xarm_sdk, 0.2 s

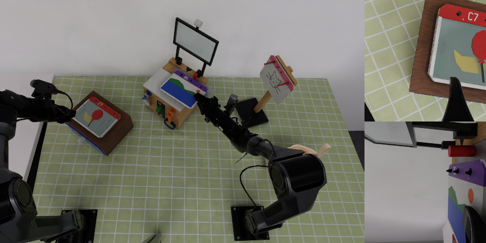R 415 -114 187, 79 61 -5, -4 -3 -100, 4. L 350 333 183, 45 -36 -82, -39 -90 17, 30. Camera -9 4 851, 44 -8 -90, -2 -100 7
right.set_servo_cartesian([415.5, -114.0, 187.2, -92.7, 0.0, -52.5])
right.set_gripper_position(34)
left.set_servo_cartesian([349.6, 333.1, 182.6, 167.9, -33.2, -16.9])
left.set_gripper_position(257)

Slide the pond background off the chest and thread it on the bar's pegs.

right.set_servo_cartesian([415.3, -114.0, 186.5, -92.3, -0.3, -52.5])
right.set_gripper_position(162)
left.set_servo_cartesian([379.7, 329.5, 172.2, 170.3, -32.1, -23.5])
left.set_gripper_position(258)
